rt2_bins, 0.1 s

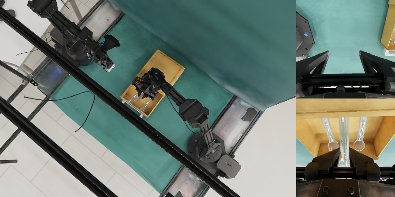R 7 -3 86, -43 0 -90, 1 -100 0, 16. L 0 254 179, -1 -1 -100, -2 -100 1, 65. Camera -223 -231 1509, 17 13 -98, 63 -78 0

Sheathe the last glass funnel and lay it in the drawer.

0 128 127 123 127 118 128 255 128 128 128 128 128 128 2
